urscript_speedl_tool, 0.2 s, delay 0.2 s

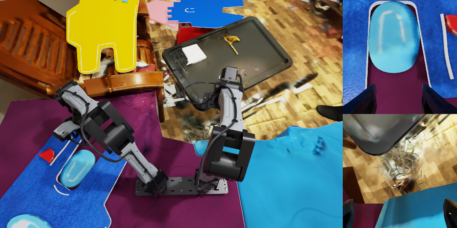R 196 708 426, 7 95 32, 97 0 -23, 98. L -394 716 279, -28 84 -47, -88 -2 48, 50. Camera 838, -2 88 48, 100 2 0

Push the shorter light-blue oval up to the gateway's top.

speedl(in_tool([0.000, 0.000, 0.000, 0.00, 0.00, 0.00]), a=5) # right
rq_move(1) # right
speedl(in_tool([0.000, 0.000, 0.000, 0.00, 0.00, 0.00]), a=5) # left
rq_move(125) # left
